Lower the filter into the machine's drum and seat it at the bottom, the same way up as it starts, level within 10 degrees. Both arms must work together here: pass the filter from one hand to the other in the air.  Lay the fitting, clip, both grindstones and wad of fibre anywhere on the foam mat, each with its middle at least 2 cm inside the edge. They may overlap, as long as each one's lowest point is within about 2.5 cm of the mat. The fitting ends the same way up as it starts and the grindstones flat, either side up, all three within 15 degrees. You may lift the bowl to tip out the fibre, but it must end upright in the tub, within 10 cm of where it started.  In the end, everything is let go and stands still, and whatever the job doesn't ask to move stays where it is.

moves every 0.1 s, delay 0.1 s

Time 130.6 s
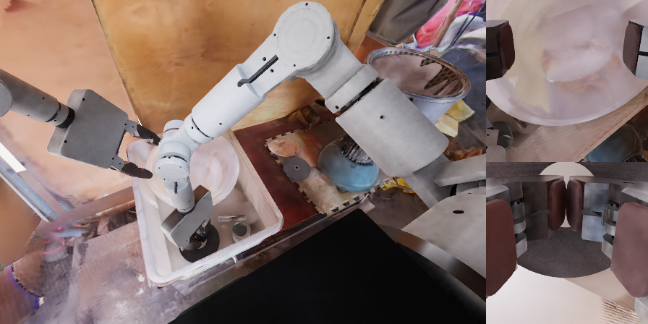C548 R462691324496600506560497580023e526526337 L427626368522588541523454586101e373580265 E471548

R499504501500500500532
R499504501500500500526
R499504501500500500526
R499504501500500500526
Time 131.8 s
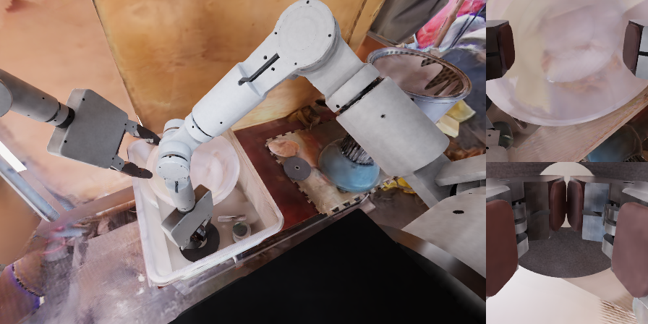C548 R463690325496600507560497580024e526525337 L427626368522588541523454586101e373580265 E471548

R499494501500500500525
R500490501500500500525
R500487500500500500525
R499488500500500500525
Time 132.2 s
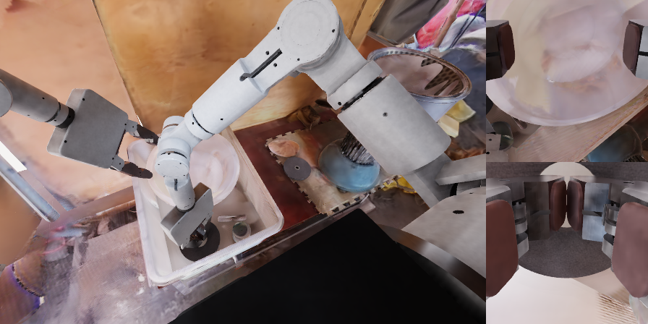C548 R463687325496600507560497580024e527524337 L427626368522588541523454586101e373580265 E471548

R500494500500500500525
R500499500500500500525
R500500500500500500525
R500500500500500500525
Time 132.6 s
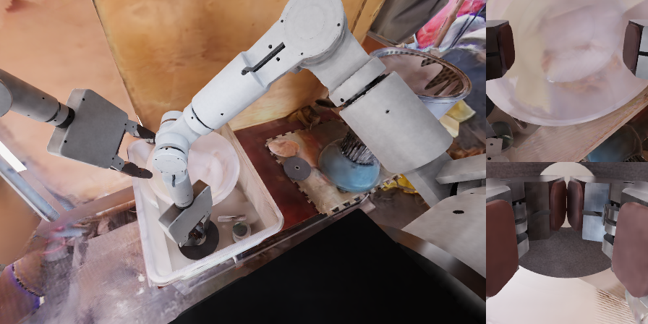C548 R462685325496600507560497580024e528522337 L427626368522588541523454586101e373580265 E471548

R499499499500500500525
R498497499500500500525
R498496498500500500525
R499496498500500500525
R499497499500500500525
R498497498500500500525
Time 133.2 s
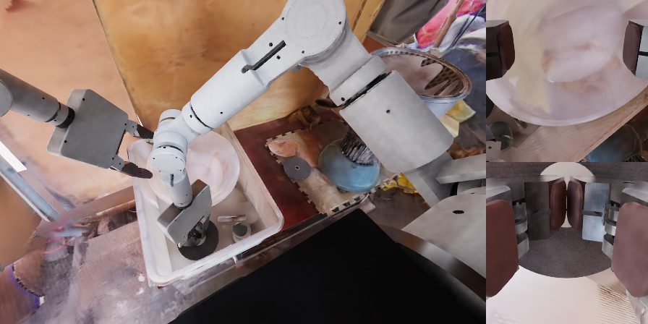C548 R462684324496600507560497580024e528521336 L427626368522588541523454586101e373580265 E471548

R498496498500500500525
R498496498500500500525
R499497498500500500525
R499497498500500500525
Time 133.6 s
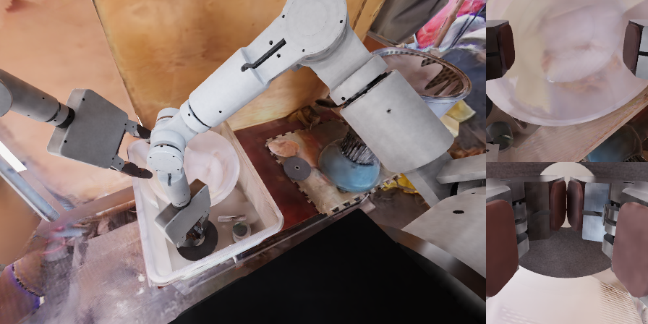C548 R462682324496600507560497580024e528521336 L427626368522588541523454586101e373580265 E471548

R498497498500500500525
R498497498500500500525
R498496499500500500525
R499496499500500500525e502501504
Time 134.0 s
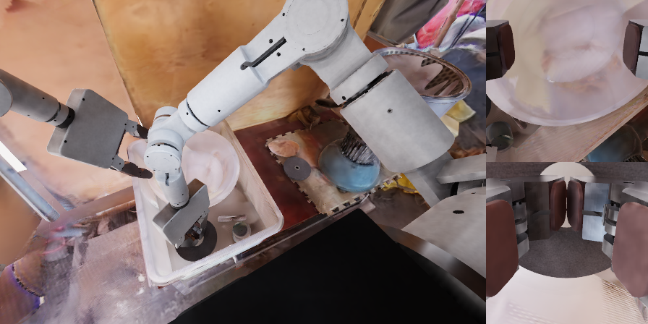C548 R461681323496600507560497580024e528520335 L427626368522588541523454586101e373580265 E471548

R498496498500500500525e502501504
R498496498499500500525
R498497498500500500525
R498497498500500500525
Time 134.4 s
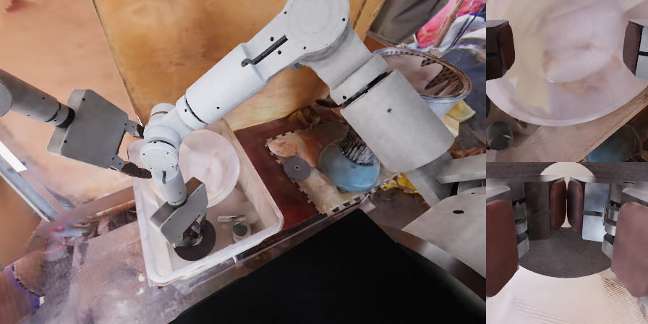C548 R460679323496600507560497580024e528520336 L427626368522588541523454586101e373580265 E471548

R498497498500500500525
R499497498500500500525
R499498499500500500525
R499499500500500501525
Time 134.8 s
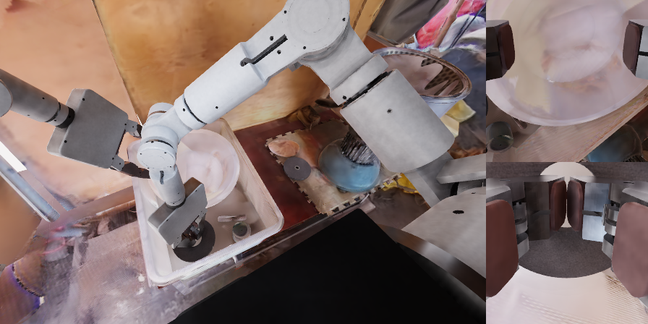C548 R460678321497600506560497580024e528520336 L427626368522588541523454586101e373580265 E471548

R500500500500500500525
R500500500500500500525
R500500500500500500525
R500500500500500500525
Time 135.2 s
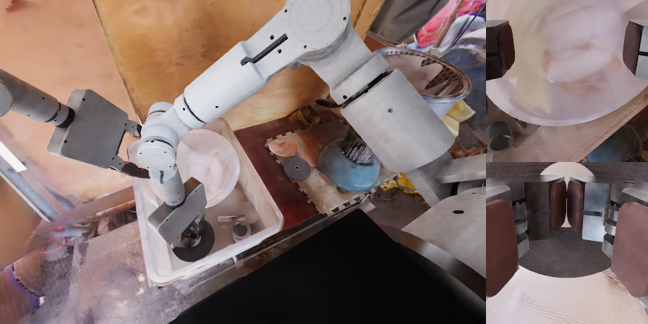C548 R459677321496600507560497580024e528520335 L427626368522588541523454586101e373580265 E471548

R500500500500500500525
R501500500500500500525
R498495498500500500525
R496489496500500500525
R495487496500500500525
R495488496500500500525
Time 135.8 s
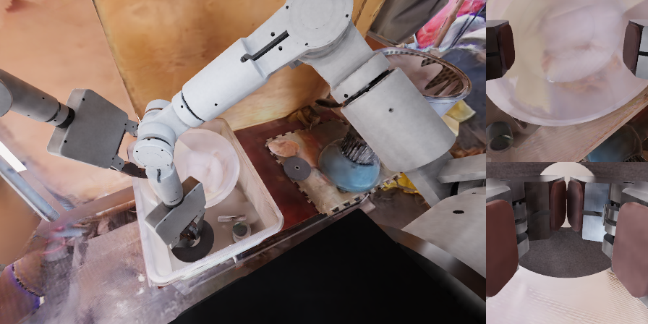C548 R459675320497600506560497580024e528519335 L427626368522588541523454586101e373580265 E471548

R495488496500500500525
R495487496500500500525
R495488496500499501525
R497488498500499501525
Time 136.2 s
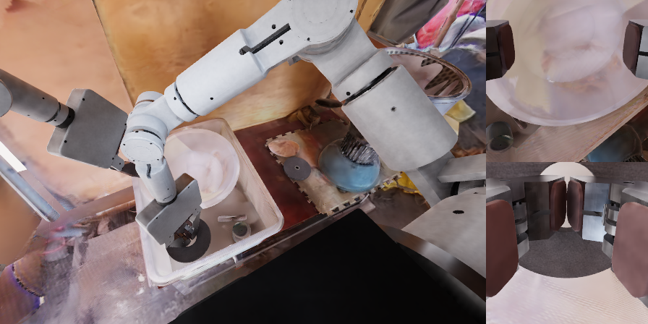C548 R457669319496600506560497580024e528517333 L427626368522588541523454586101e373580265 E471548

R500486500500500500525
R500486500500500500525e505498504
R500486499500500500525e505499505
R500486498500501500525
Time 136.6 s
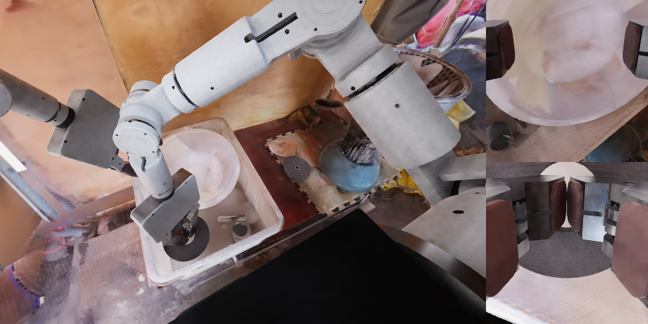C548 R456664318496600507559497580024e530514333 L427626368522588541523454586101e373580265 E471548

R500486499500500500525
R500490500500500500525
R499490500500500500525
R500487499500500500525
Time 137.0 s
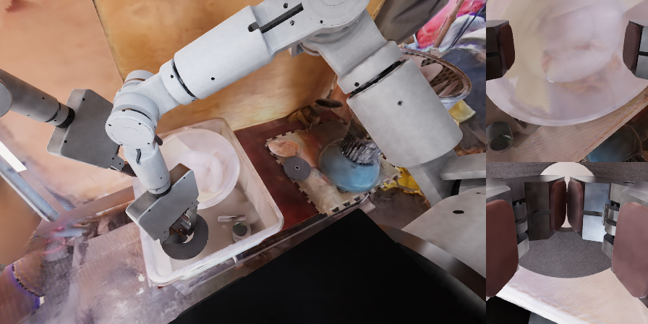C548 R457659317497600506560497580024e531512334 L427626368522588541523454586101e373580265 E471548

R500486499500500501525
R500486500500500501525e505499505
R500486500500500500525e504501505
R500486498500500500525
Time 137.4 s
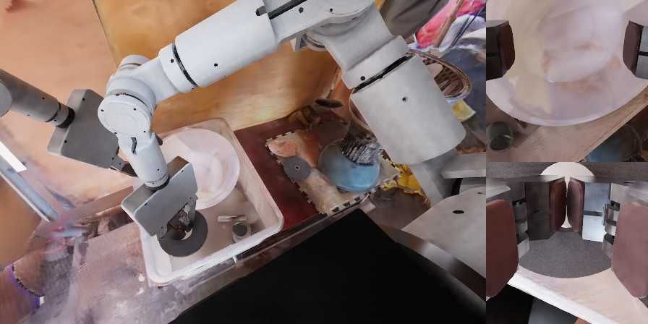C548 R457652317496600507560497580024e533510334 L427626368522588541523454586101e373580265 E471548

R500490499500500500525
R500496500500500500525
R500499500500500500525
R500500500500500500525
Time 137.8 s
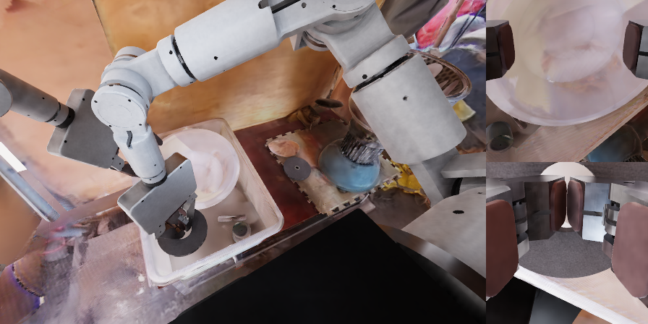C548 R457650317496600506560497580024e534510334 L427626368522588541523454586101e373580265 E471548

R500500500500500500525
R501500503500500500525e501499500
R505501509501499499525e502498500
R510501516501498498525e504497501
R514501524501498497525e506495503
R519501533501498496525e508493504
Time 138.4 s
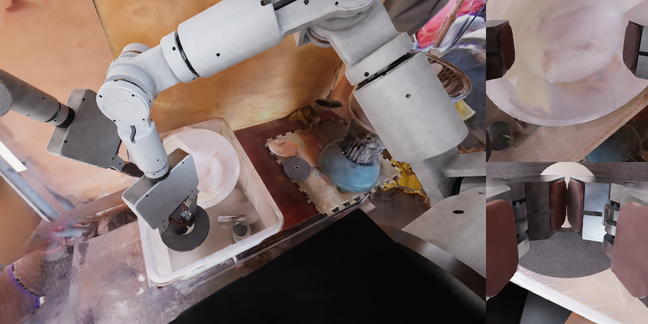C548 R459650322498600507558496581024e536508335 L427626368522588541523454586101e373580265 E471548

R524500538501497496525e511492504
R529499542500497495525e513490505
R532498545500497495525e513490505
R535497546499498495525e516489506
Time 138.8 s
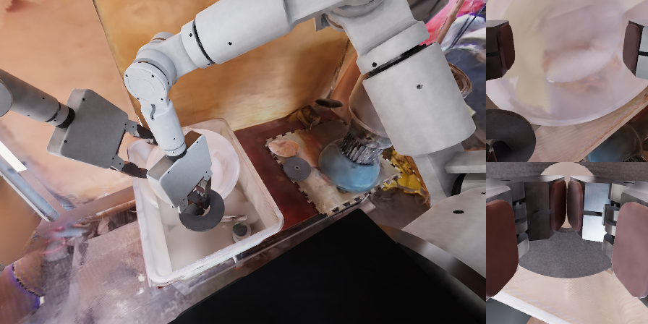C548 R470650338505600507553491584024e540505337 L427626368522588541523454586101e373580265 E471548

R538495546498498495525e517489506
R540494546497497496525e519488506
R541492543496497497525e521488506
R542491541496498498525e522488507
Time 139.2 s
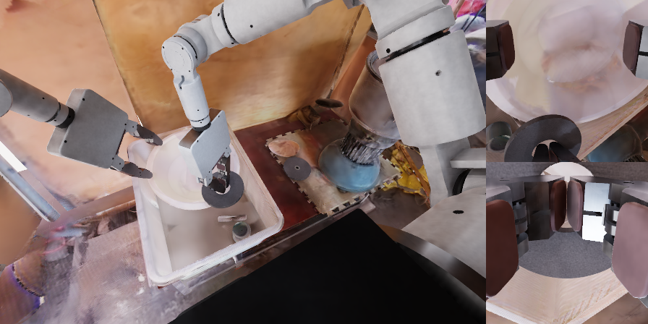C548 R487648357511599504547492588024e547501339 L427626368522588541523454586101e373580265 E471548

R542492539495499500525e523489506
R540491534494499501525e523489506
R540490531494498502525e523490506
R537491528495498503525e523491505
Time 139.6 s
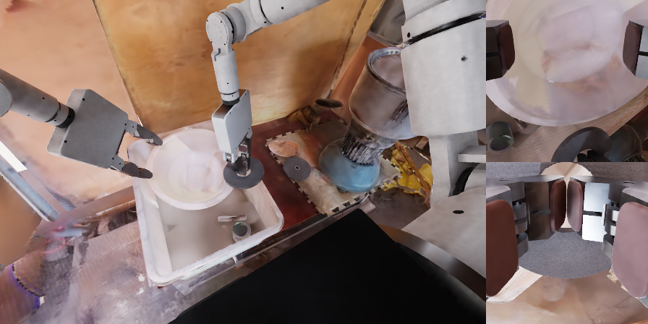C548 R505644372511599495543499590024e557496342 L427626368522588541523454586101e373580265 E471548

R535491525495499504525e523492505
R533491522495500505525e522493505
R529491520495500506525e521493504
R527493517496499506525e519495504
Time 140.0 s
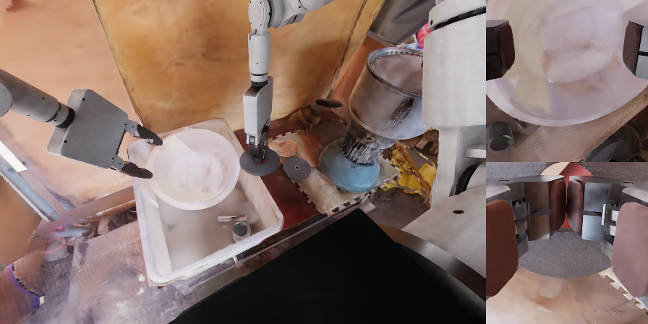C548 R519640382505599488540510591024e566493344 L427626368522588541523454586101e373580265 E471548

R523494515497499506525e519495503
R520494512498500506525e517496503
R516495510498500505525e514496502
R513496508499500504525e510499502
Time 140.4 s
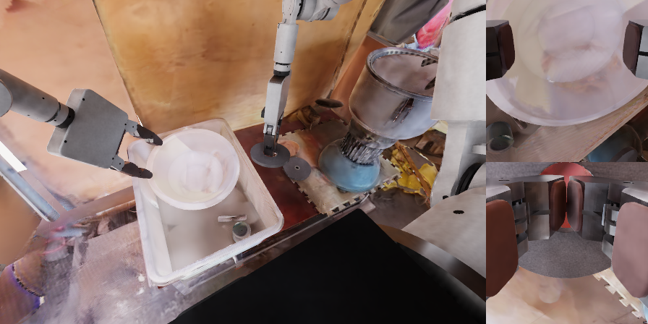C548 R529638387496598483537517591024e573491345 L427626368522588541523454586101e373580265 E471548

R510498505499500503525e508498501
R506498503499500502525e505500501
R502500500500500500525e502500500
R500500500500500500525
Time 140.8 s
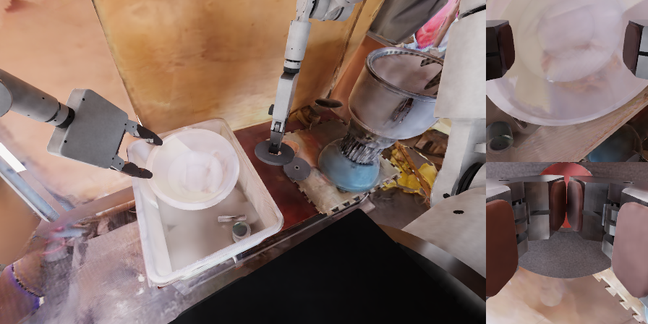C548 R532637388492598481536520591024e576490346 L427626368522588541523454586101e373580265 E471548

R500500500500500500525
R500500500500500500525
R500500500500500500525
R500500500500500500525
R500503502500500500525e499502502
R498512507500500502525e497506506
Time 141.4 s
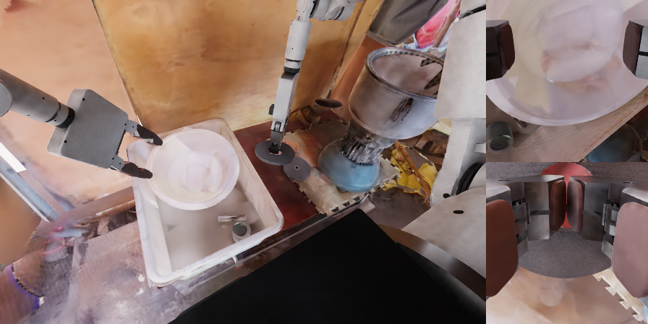C548 R532637389492598482536520591024e577491347 L427626368522588541523454586101e373580265 E471548

R497524514500499504525e495512511
R500536521501499505525e492520517
R506545528502500505525e491525520
R514553534503500503525e490530523
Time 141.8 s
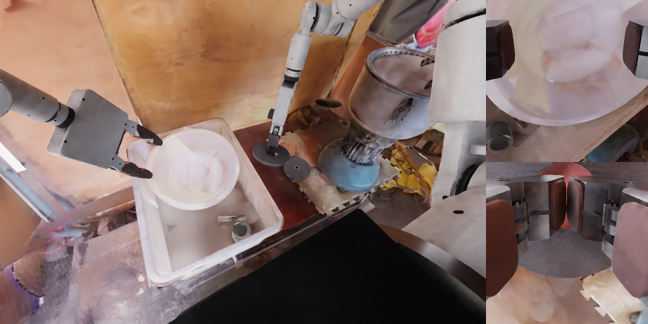C548 R531648397486598483533521592024e574497352 L427626368522588541523454586101e373580265 E471548

R525559539505500502525e490535524
R536562542507500500525e490536522
R547563541508500498525e491539521
R557559539508499496525e493539519
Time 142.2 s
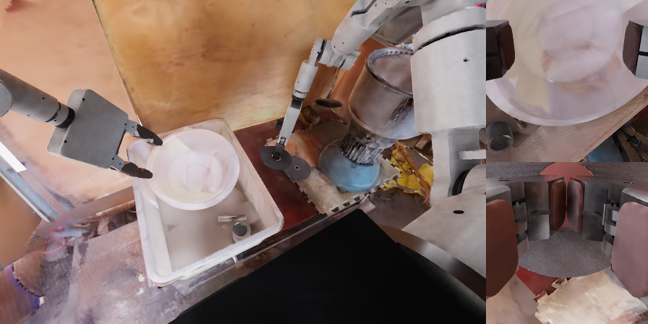C548 R542673415483598493532512594024e570511361 L427626368522588541523454586101e373580265 E471548

R564553535507499493525e494538517
R563545529506499492525e496534513
R556535522506499493525e497528510
R545525515504499494525e498520507
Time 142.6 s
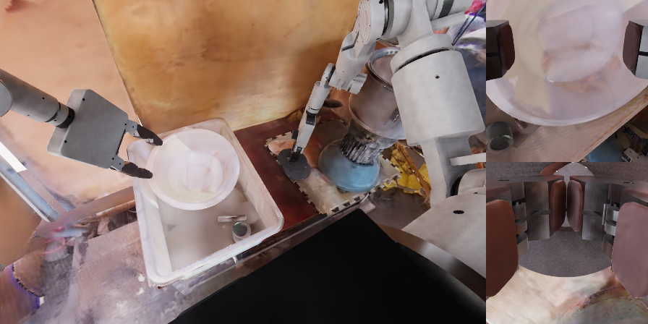C548 R568694430492600504530499595024e568526368 L427626368522588541523454586101e373580265 E471548

R527514508502499496525e499513504
R510506502501499499525e500505501
R502501500500500500525
R500500500500500500525
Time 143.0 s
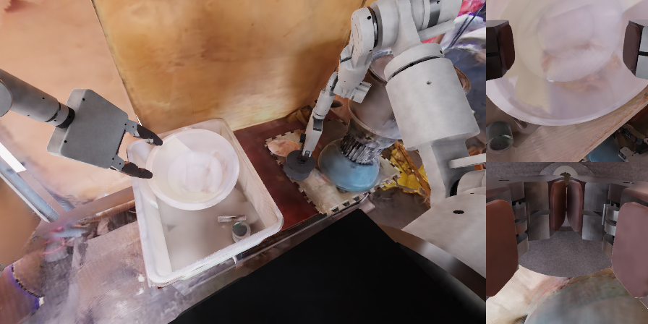C548 R578700433497600506529495596024e567531369 L427626368522588541523454586101e373580265 E471548

R500500500500500500525
R500500499500500500525
R500500500500500500525
R500500500500500500525
R500500500500500500525
R500500500500500500525
R500506501500500500525
R500512500500500500525
R501514500500500500525
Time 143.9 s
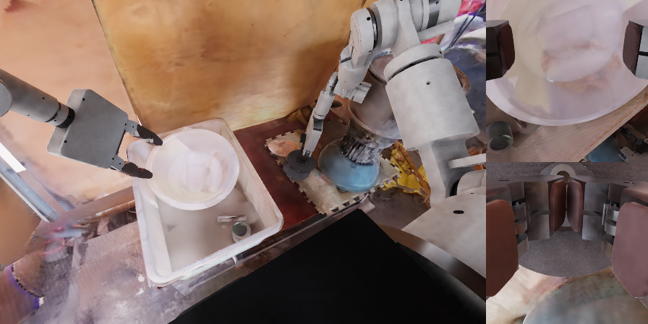C548 R578701433497600507529494596024e567532370 L427626368522588541523454586101e373580265 E471548

R500514499500500500525
R500514499500500500525
R500515499500500500525
R500514500500500500525e509509504
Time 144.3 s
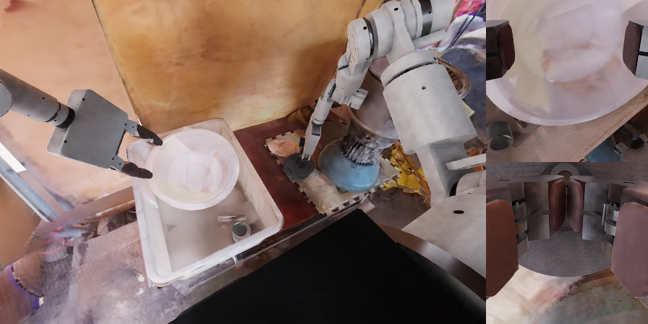C548 R578707433497600507529494596024e568536371 L427626368522588541523454586101e373580265 E471548

R500512499500500500525e510507504
R500510500500500500525
R500505500500500500481
R500502499500500500481
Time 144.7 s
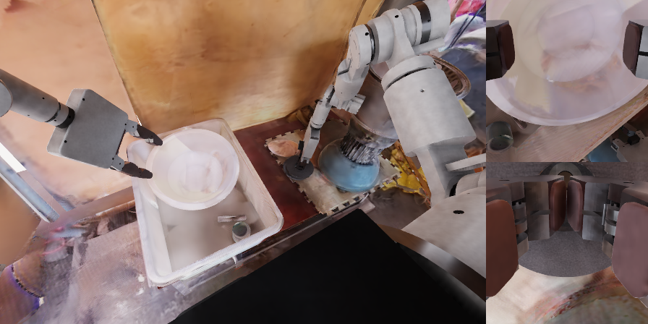C548 R578711433497600507529494596024e570539372 L427626368522588541523454586101e373580265 E471548

R500500500499500500495
hold
hold
hold
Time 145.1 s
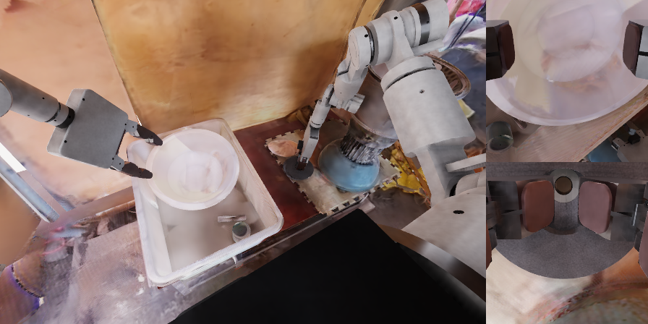C548 R578711434497600507529494596018e570540372 L427626368522588541523454586101e373580265 E471548

hold
hold
hold
hold
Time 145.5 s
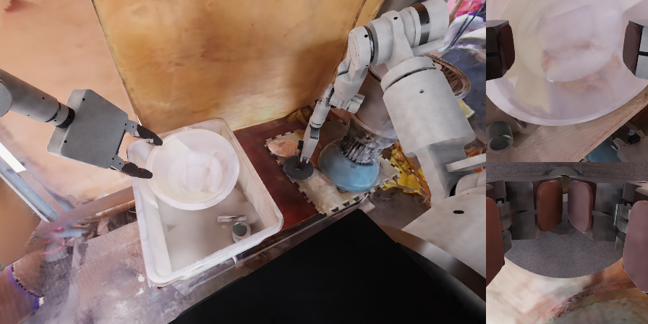C548 R578711434497600507529495596017e570540372 L427626368522588541523454586101e373580265 E471548

R500494500
R500488499
R500486499
R500486500
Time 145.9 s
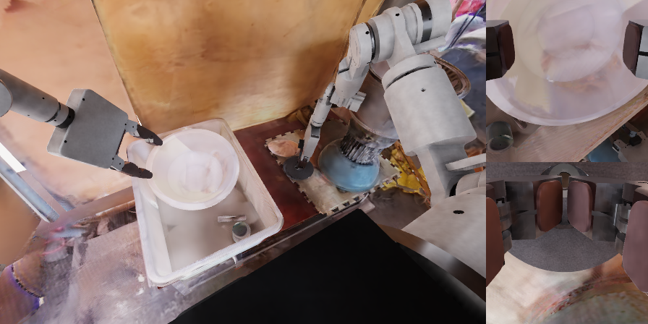C548 R578709433497600506529495596017e570538372 L427626368522588541523454586101e373580265 E471548

R500486500
R500490500e506488498
R500490500501500500540e507488499
R499487500501500501540
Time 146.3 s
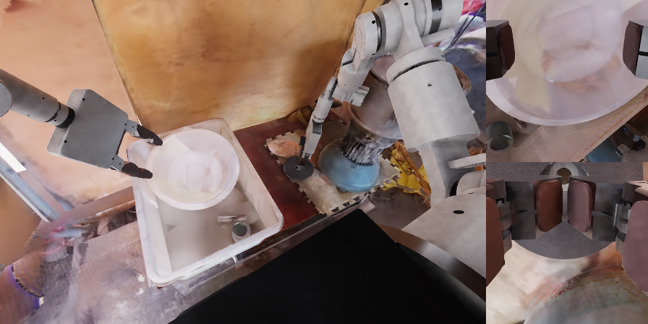C548 R579703433498600507529494596031e571533371 L427626368522588541523454586101e373580265 E471548

R499486500500500500540
R499486500500500500540
R500486500500500500524
R500486500500500500507
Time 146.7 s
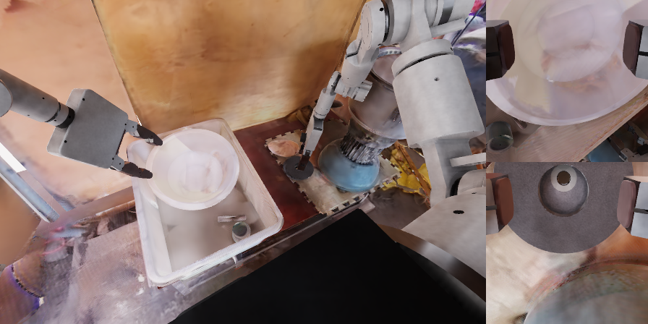C548 R578698433497600507529494596096e571528369 L427626368522588541523454586101e373580265 E471548

R500490500
R500496500
hold
hold
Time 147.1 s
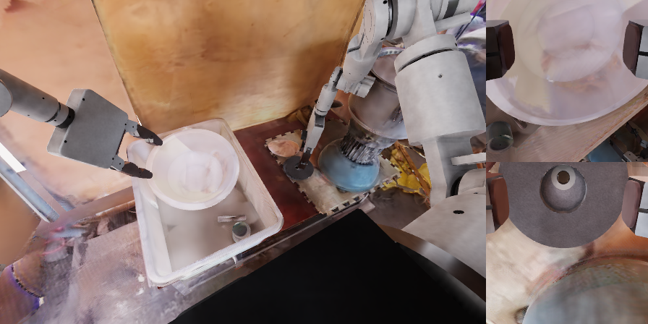C548 R578694433497600507529494596100e571525368 L427626368522588541523454586101e373580265 E471548

hold
R489495497499498502500e501497499
R459481488497490506500e502487495
R427462475495480510500e505475490
R405440461493472513500e508465485
R400419448493465514500e511458480
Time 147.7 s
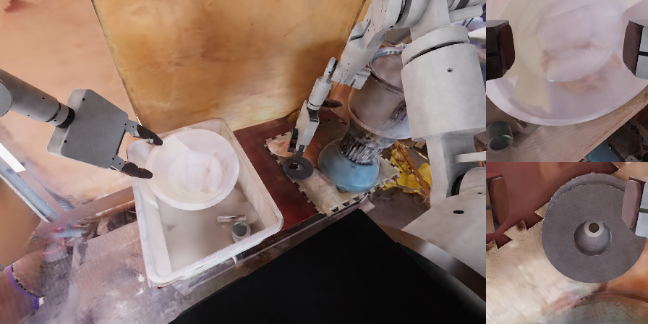C548 R556683423486599498508503600101e572517365 L427626368522588541523454586101e373580265 E471548

R413403437495461512500e514453474
R434393430497458510500e516452469
R462392432499458506500e519455467
R487399438501461502500e520460466
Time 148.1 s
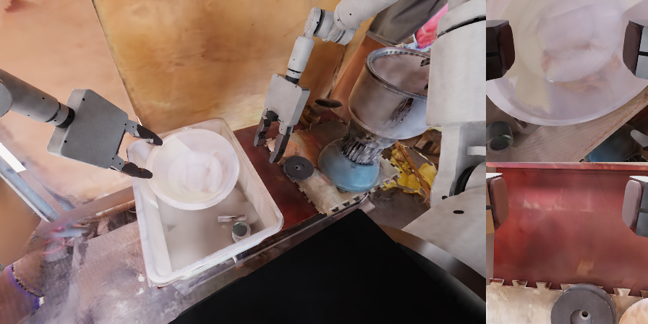C548 R524642394478595477448509585101e578498354 L427626368522588541523454586101e373580265 E471548

R505412451503466500500e520466467
R516428463505472498500e518473471
R517448476505480498500e515480476
R511469487503489498500e508489486
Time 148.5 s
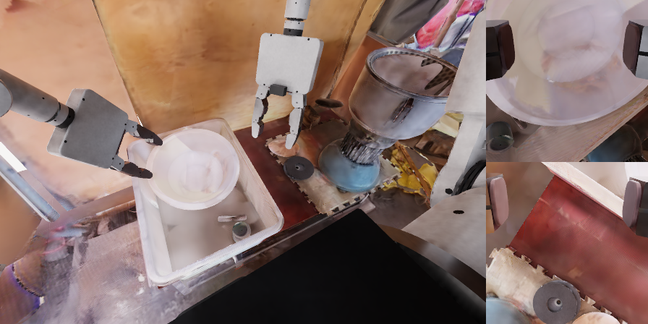C548 R527607374492596473415507552101e586485341 L427626368522588541523454586101e373580265 E471548

R503488496501496499500e502497495
R500498499
hold
hold
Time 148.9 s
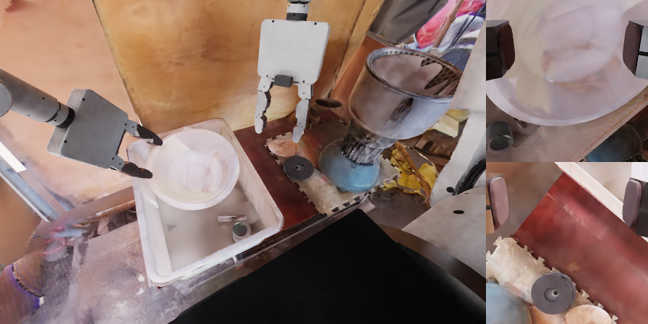C548 R529601372494597475412507546101e587483338 L427626368522588541523454586101e373580265 E471548

hold
R497507499501498500500e498501501
R491525494503491498500e491504504
R482547486505482496500e480510508
R473564477506475496500e471514511
R466572464506469498500e467518512
